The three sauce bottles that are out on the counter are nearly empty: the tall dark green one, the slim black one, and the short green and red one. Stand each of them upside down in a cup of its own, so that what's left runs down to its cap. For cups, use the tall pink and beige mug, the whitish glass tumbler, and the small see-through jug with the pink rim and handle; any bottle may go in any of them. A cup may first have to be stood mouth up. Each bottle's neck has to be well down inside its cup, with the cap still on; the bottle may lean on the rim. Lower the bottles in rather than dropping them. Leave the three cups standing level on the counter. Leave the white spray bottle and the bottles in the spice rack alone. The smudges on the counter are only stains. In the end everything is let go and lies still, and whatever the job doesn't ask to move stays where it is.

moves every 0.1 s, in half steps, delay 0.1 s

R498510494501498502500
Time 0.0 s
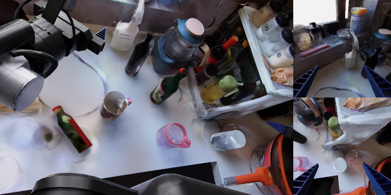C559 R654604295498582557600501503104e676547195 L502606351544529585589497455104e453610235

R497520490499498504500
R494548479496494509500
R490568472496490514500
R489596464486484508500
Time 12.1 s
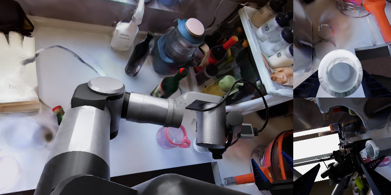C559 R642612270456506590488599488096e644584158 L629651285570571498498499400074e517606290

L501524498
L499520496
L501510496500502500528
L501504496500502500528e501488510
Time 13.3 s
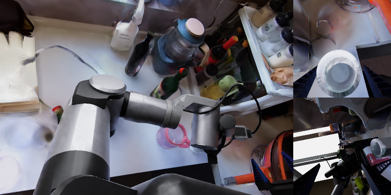C559 R642612270456506590488599488096e644584158 L629655285570571498498499400100e515605291

hold
L492490500
L484482501498500499500
L466460504
L449442504
L428422502504502499500
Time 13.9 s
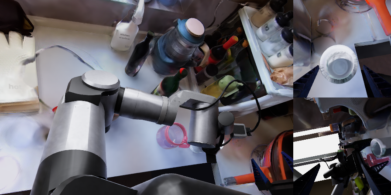C559 R642612270456506590488599488096e644584158 L622648285570572497498497400100e509602293

L411414503508504500500
L395418506516510504500
L387428504523516508500
L378452504529526514491
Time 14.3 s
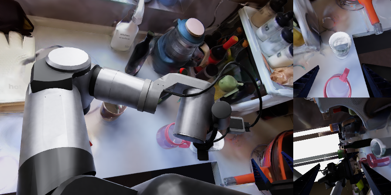C559 R642612270456506590488599488096e644584158 L600633286567574500492507401100e493593298

L371472502533532522491
L371496500531536526490
L372514496526540532495e433456490
L374528495516536535493e444468485
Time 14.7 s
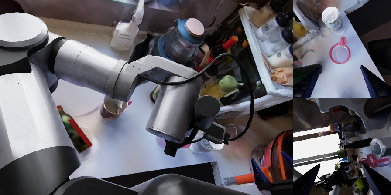C559 R642612270456506590488599488096e644584158 L573632286551586501463523410088e477581298

L375536493509534537495
L374540491500530537492
L375542486496528537494
L374544489495526533492
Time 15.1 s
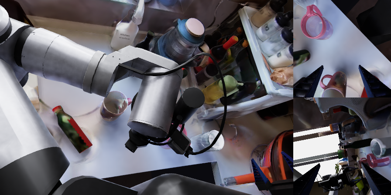C559 R642612270456506590488599488096e644584158 L547640284525596493438511422078e467575294

L371544488492522531495
L371542492494518531493
L375542499496516528495e450492458
L396538507498512521500e457496458
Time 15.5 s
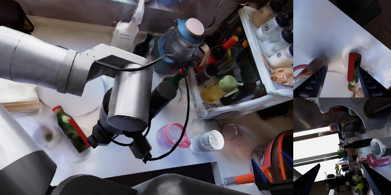C559 R642612270456506590488599488096e644584158 L520649282502599487426493433069e457571288

L417534516500506515500
L444524516503504510500
L465518510502502506500
L487508504
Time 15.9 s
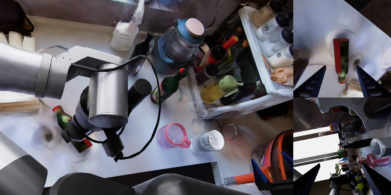C559 R642612270456506590488599488096e644584158 L508655285494599488424488436069e452570283

L494502502
hold
hold
L500510500
L501522498
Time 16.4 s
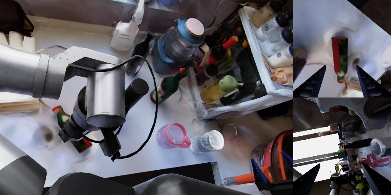C559 R642612270456506590488599488096e644584158 L507656285494599489424488436069e451572282

L502548493
L502566491
L498568486
L497564488
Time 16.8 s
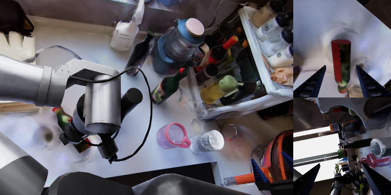C559 R642612270456506590488599488096e644584158 L508667284494599489424488436069e452577282

L495548491
L496532493
L499516498498500501460
L499506498498500501460e505490509
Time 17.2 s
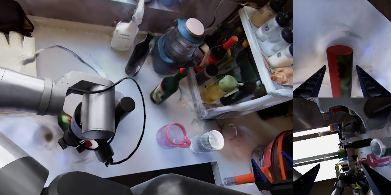C559 R642612270456506590488599488096e644584158 L507674283494599488424488436055e453581281

L500502500500500500460e503486510
L498500501500500500460
L498500501500500500460
L498500501500500500460
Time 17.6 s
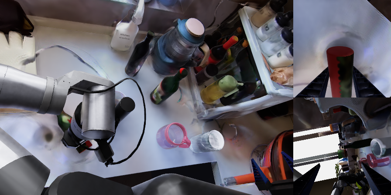C559 R642612270456506590488599488096e644584158 L507674283494599488424488436048e453580282

hold
L498488501
L496476501
L509448502501500498490
L519424501501496496490
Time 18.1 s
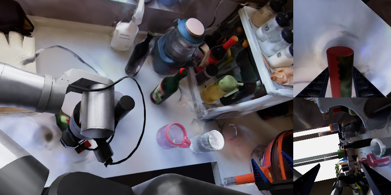C559 R642612270456506590488599488096e644584158 L507670282494599486425487435048e453577282

L554414493497486484490
L582414487495476474490
L608424483490472465490
L615436481487470462490
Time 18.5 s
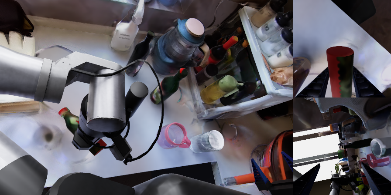C559 R642612270456506590488599488096e644584158 L522653278512597481435493425048e452571283

L622442481484470459490
L625442480481474456490
L626442490485480450490
L627440498493482446490
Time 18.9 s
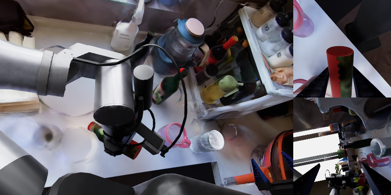C559 R642612270456506590488599488096e644584158 L547642274546585475450502414048e452573283

L622436512507492444490
L619430523519500442490e507556490
L614426535529500444490e513566488
L612422542531496443490
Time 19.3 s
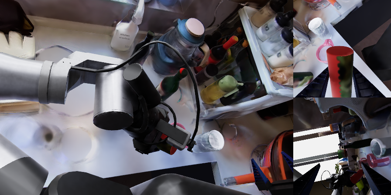C559 R642612270456506590488599488096e644584158 L572629280577562486459531414048e454583281

L610424541519486444490
L611426545507476446490
L599450538474464455490
L586470531448458463490
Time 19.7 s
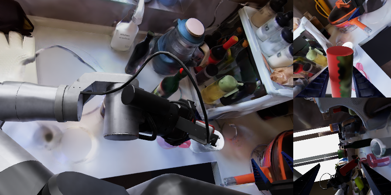C559 R642612270456506590488599488096e644584158 L594616289595531503489542410048e463602275

L562496521441464478490
L545504512443474483490
L527504507459484489490
L516500504477490492490
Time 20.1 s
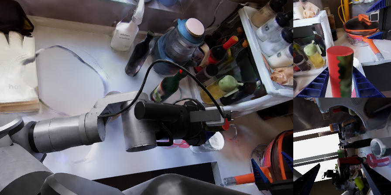C559 R642612270456506590488599488096e644584158 L604619291596524512511504401048e475620266

L507492504490494495490
L502490501
L502488501
L502486501
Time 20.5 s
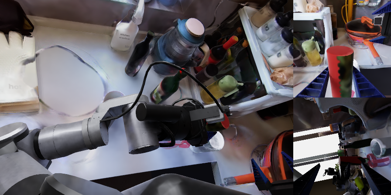C559 R642612270456506590488599488096e644584158 L604620292596524514514500401048e478622263

L502486501
L502486501
L504488499
L502492499
L502494499
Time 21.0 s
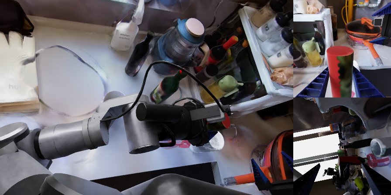C559 R642612270456506590488599488096e644584158 L604618292596523514514500401048e478622263

hold
hold
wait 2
L498508501
L496516499
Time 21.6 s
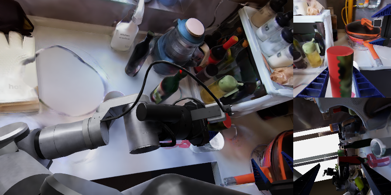C559 R642612270456506590488599488096e644584158 L604618292597522514514500401048e477622263

L489542497
L484560496
L478580496
L476586497
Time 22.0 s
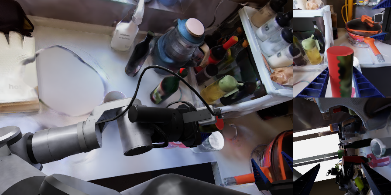C559 R642612270456506590488599488096e644584158 L602627292597521514514501401048e473621261

L478578496
L482562497
L489548497
L489544497
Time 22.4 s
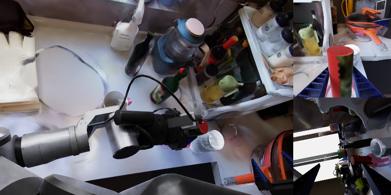C559 R642612270456506590488599488096e644584158 L598640291597522514514500401048e468618260

L491532498
L491528498
L496516499499500502528
L498510499499500502528
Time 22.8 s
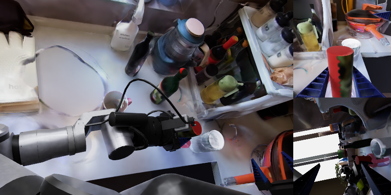C559 R642612270456506590488599488096e644584158 L597644291597522514514500401051e467617261

L498506499498500501524
L495512497499500502506
L495516497
L495516497
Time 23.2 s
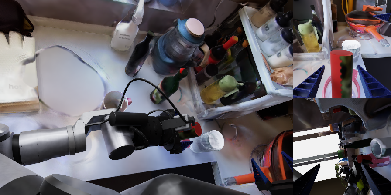C559 R642612270456506590488599488096e644584158 L597643291597522514514500401075e467617261

L498510499
L499506498
L499504498
hold
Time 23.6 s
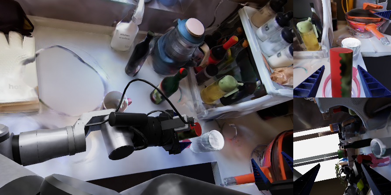C559 R642612270456506590488599488096e644584158 L597644291596522514514500401075e466617260

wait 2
L489494499
L476486497
L448466494
L426450490
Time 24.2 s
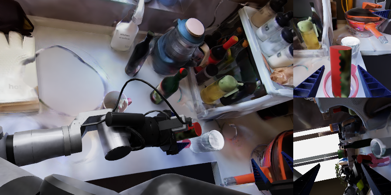C559 R642612270456506590488599488096e644584158 L591642290596523514514499401075e460611260

L404434491500500500500
L387424491501498504500
L392432507503494510506
L401444518501492512506
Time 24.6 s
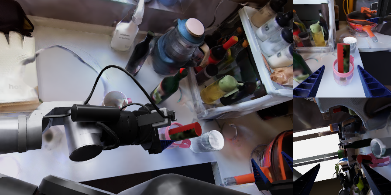C559 R642612270456506590488599488096e644584158 L569630290595527516517500401077e444590260

L429468548502490514509
L456492569501488516506
L482516603499488517509
L499534625495486518507
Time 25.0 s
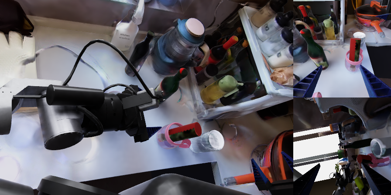C559 R642612270456506590488599488096e644584158 L559628304590538523525501403088e440575263

L511536618496490514510
L515528602498492507507
L510522570497494505508
L507514544499498502505
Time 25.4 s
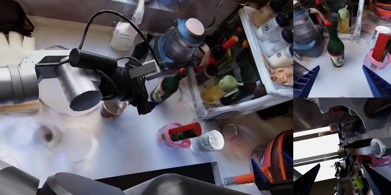C559 R642612270456506590488599488096e644584158 L561635324585545527531500405100e446582272

L506504519
L502502506
hold
hold
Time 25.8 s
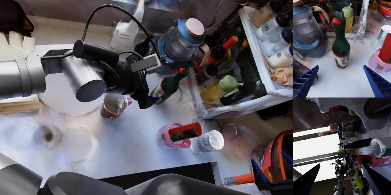C559 R642612270456506590488599488096e644584158 L561635326585546527530500405102e448584274

L513504502
L525510507
L555526517
L579538527
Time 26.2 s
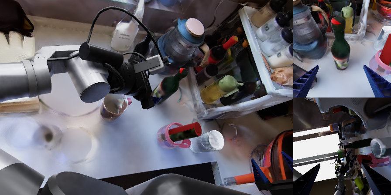C559 R642612270456506590488599488096e644584158 L567638328585546527530501405102e453589276

L583538526
L572536527
L552528520500498500484
L536520515500498500484
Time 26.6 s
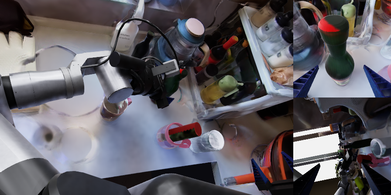C559 R642612270456506590488599488096e644584158 L582645333585545527530501405096e465600281

L517510508500500500460
L505504503500500500460
L501500502500500500460
L500500500500500500460
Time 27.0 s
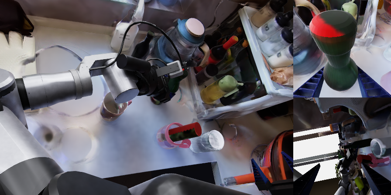C559 R642612270456506590488599488096e644584158 L584647334585545527531500405065e469602282

L500500500500500500460
L500500500500500500460
L500486500
L500472500
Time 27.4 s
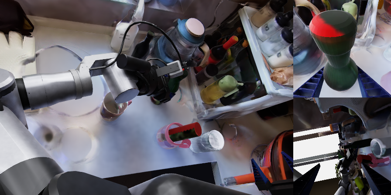C559 R642612270456506590488599488096e645584158 L584647333585546527531500405065e468602282

R492498509502498499500 L501436498489494484490
R486496515504498499500 L505400496482486468490
R466488533512494497500 L504384491464476442490
R449484548519492492500 L497386484450470423490
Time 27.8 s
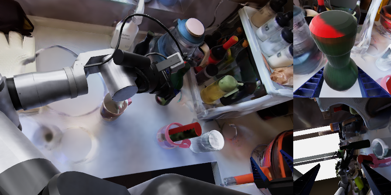C559 R639612273454504589490599491096e645587160 L584632331590532529537476410065e464603277

R430476566524488491505 L486396487445466418490
R416472577529488492505 L482396489444464416490
R408466583531488491505e506580563 L475392493448462413490e515574396
R406466586530488489500 L467390495451460412490e537580385
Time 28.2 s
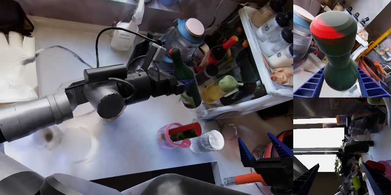C559 R623607288448491585497600509101e647599169 L581612329588492548526424440065e463612262

R406464586530490489500 L461404501461462424490
R407468581528492490500 L463416496469470436490
R422472569522494491500 L476444495478480454490
R437476556519494492500 L484460496488488472490
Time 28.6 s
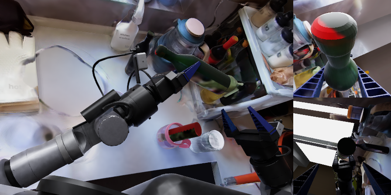C559 R605601305442480579505596528103e648611183 L574597329565471570498407464065e470623246

R459486537511498495500 L491478498494494487490
R474490524505498496500 L496482499
R486494510 L499488498
R497498503 L499488498
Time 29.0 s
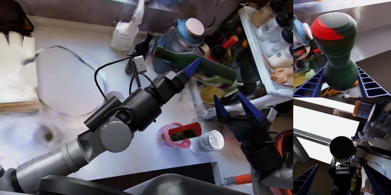C559 R599599310440477577507594533103e649615191 L573596329562471573494406467065e472625242

R501502502 L499488498
L498488499
L498492501
L498494501
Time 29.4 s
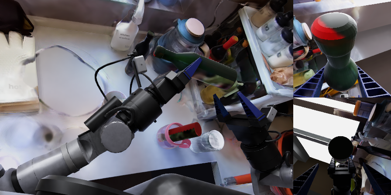C559 R599599310440477577507594533103e649615192 L573595329562470573493406467065e472625242

hold
hold
hold
hold
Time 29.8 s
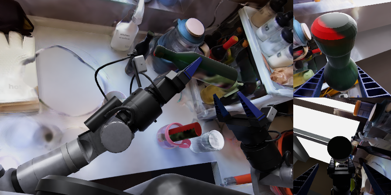C559 R599599310440477577507594533103e650615193 L573595329562470573493406467065e472625242

R496496507
R490492517
R479484535501498498500
R469480551500496494500
R463480550
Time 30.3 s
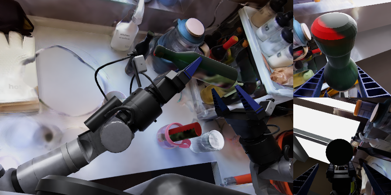C559 R596597317439479576509594533103e652615199 L573595329562470573493406467065e472625242

R461484545
R470490534501498502483
R480492523501498502483
R491496513498500501460
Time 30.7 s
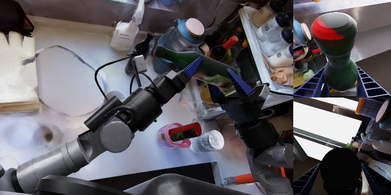C559 R590594324438479575509594533087e655615209 L573595329562470573493406467065e472625242

R495498506500500500460
R498498501500500500460
R498498499500500500460
R499500498500500500460
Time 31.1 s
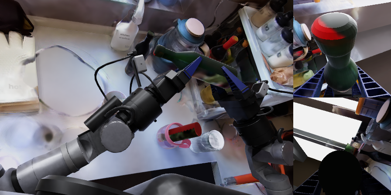C559 R589594325438479576509594533064e656615210 L573595329562470573493406466065e472625242

R499500498500500500460
hold
L502502499500500500530
L502502499500500500530
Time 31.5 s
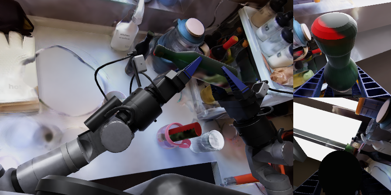C559 R589594325438479576509594533064e656615210 L573594329561469573493406466069e472625242

L500504500500500500525
R501494502 L501508502498500501507
R501494502 L499508502
R501494502 L501504502
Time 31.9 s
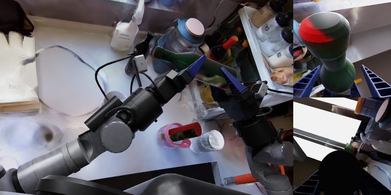C559 R589595325438480576509594532064e656614210 L573594329561469573493406466094e472625242

R500496500 L500504500
L494506493
L488508487
R503498495504498493490 L472514469
